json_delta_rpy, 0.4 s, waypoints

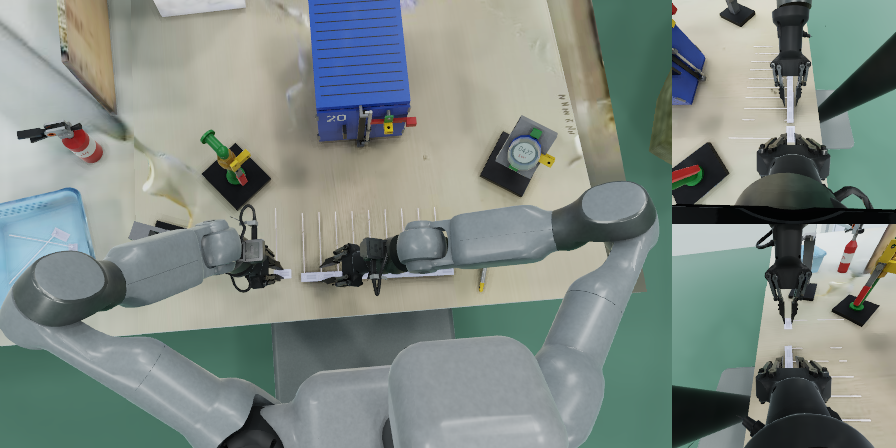R 296 102 43, -3 64 -77, 100 -2 -6, 33. L 300 196 71, -6 -37 -93, -100 3 5, 19. Camera 109 85 1492, 20 -1 -98, -8 -100 0

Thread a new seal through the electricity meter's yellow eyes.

{"right": {"position": {"x": 25.1, "y": -14.6, "z": 32.7}, "rotation": {"roll": -0.2, "pitch": -3.0, "yaw": -6.9}, "grip": 0.38}, "left": {"position": {"x": 24.5, "y": -22.5, "z": 20.8}, "rotation": {"roll": -3.5, "pitch": 2.8, "yaw": 5.2}, "grip": 0.00}}
